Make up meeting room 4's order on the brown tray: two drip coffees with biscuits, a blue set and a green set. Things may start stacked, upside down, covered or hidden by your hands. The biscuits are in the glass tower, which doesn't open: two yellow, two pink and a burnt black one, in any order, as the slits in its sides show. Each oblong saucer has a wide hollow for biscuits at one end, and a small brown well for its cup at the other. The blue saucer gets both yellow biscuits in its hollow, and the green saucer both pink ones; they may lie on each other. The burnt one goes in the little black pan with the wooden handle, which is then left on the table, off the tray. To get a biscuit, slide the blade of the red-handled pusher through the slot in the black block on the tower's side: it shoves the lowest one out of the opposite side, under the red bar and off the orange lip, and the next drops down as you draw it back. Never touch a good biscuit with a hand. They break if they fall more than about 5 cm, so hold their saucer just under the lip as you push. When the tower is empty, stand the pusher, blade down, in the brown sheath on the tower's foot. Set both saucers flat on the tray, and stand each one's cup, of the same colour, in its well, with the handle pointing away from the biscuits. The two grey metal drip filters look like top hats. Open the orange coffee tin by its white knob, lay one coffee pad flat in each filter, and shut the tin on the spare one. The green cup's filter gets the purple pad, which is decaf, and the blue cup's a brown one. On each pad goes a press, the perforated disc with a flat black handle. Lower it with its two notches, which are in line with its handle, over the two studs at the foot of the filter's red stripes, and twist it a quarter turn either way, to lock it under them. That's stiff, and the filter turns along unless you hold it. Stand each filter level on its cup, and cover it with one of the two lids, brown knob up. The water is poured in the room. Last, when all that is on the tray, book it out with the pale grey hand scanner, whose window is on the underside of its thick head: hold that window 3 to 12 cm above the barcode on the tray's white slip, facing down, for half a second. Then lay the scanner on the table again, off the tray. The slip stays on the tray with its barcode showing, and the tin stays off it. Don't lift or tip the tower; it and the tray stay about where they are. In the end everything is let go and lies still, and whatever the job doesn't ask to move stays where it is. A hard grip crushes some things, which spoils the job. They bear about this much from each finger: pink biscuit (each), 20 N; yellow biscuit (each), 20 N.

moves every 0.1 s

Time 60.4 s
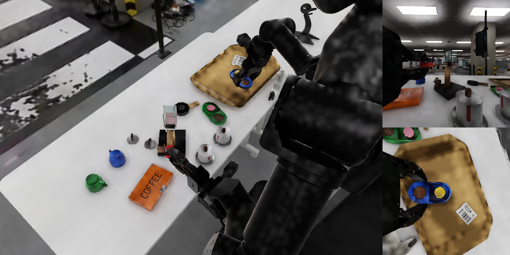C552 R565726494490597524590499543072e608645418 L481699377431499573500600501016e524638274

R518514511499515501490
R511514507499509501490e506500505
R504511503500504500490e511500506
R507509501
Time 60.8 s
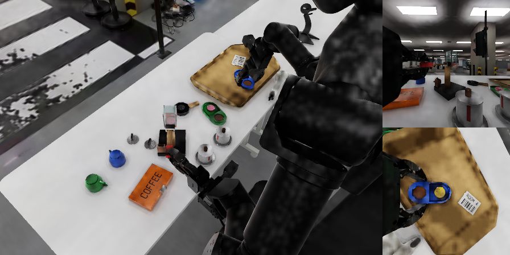C552 R568731497491597524595501531072e608645419 L481699377431499573500600501016e524638274

R503506498500500499514
R500503498500499500512
R500502499500499500510e507500503
R501502498500500499505e507500503
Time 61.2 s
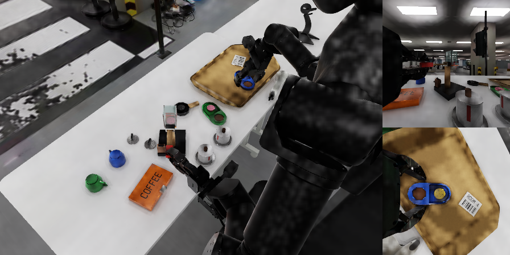C552 R568731497491597524595501532082e609645420 L481699377431499573500600501016e524638274

R504502499
R502502498
R500501498
R500501498
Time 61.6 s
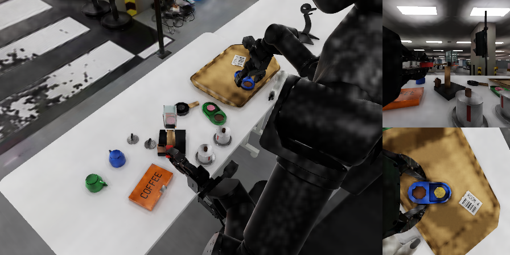C552 R568732497492597525595500532082e610645420 L481699377431499573500600501016e524638274

hold
hold
hold
hold
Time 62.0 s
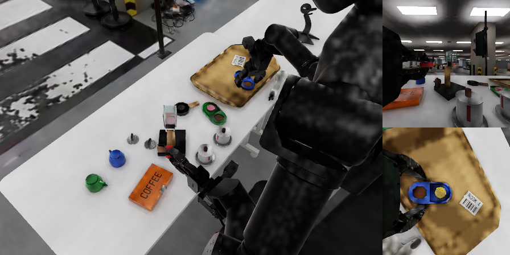C552 R569732497492597524595500532082e610645420 L481699377431499573500600501016e524638274

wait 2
R500498500
R500496500
R500492500
R500490500e508499504
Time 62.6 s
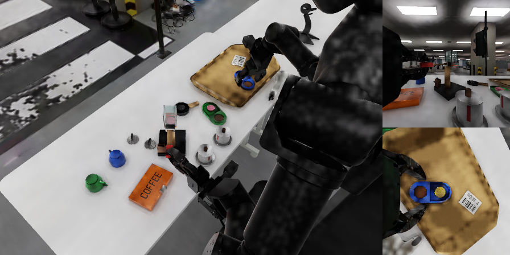C552 R568730496492597524595500532082e610645419 L481699377431499573500600501016e524638274

R495485495500499501500e508500501
R496483492
R483481478500497500500
R473481468499496501500
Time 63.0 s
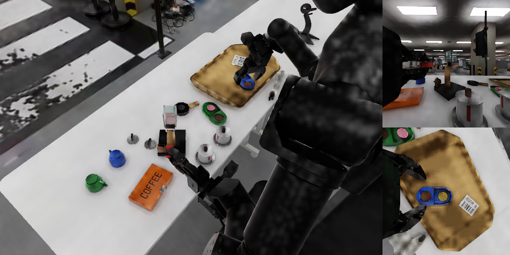C552 R565723491492597524594499534082e610646416 L481699377431499573500600501016e524638274

R464486456499494501500e494505476
R460490451500493501500e508505480
R461500445500493500500
R461505444500493499500
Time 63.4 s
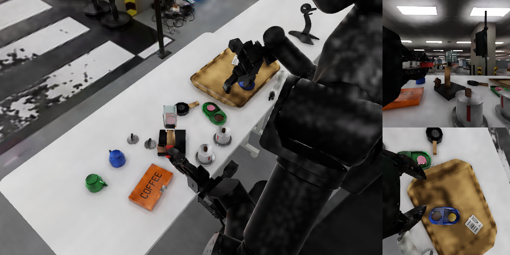C552 R551720474489597524591500541082e610648409 L481699377431499573500600501016e524638274

R459508443500492500500
R458509444500492500500
R463508449499493500500
R467506455499493500500
